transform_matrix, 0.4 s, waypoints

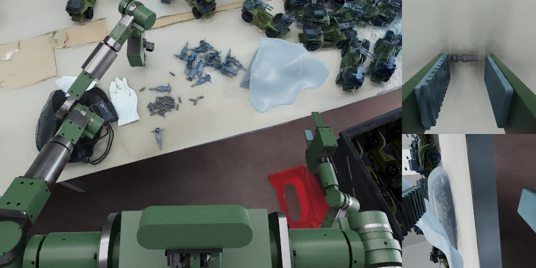R 400 -399 15, 93 0 -37, -37 3 -93, 86. L 657 189 18, -1 0 -100, -100 1 1, 31. Camera 20 -3 1099, 31 -2 -95, -2 -100 1
right matrix: -0.007 -0.368 0.930 0.400 -1.000 0.028 0.004 -0.399 -0.027 -0.929 -0.368 0.015; gripper: 0.086
left matrix: -0.006 -1.000 -0.006 0.657 -1.000 0.006 0.004 0.189 -0.004 0.007 -1.000 0.018; gripper: 0.031

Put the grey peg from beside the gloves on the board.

right matrix: -0.006 -0.368 0.930 0.400 -1.000 0.026 0.003 -0.400 -0.026 -0.929 -0.368 0.015
left matrix: 0.284 -0.959 -0.002 0.614 -0.959 -0.284 -0.001 0.185 0.000 0.002 -1.000 0.075; gripper: 0.030
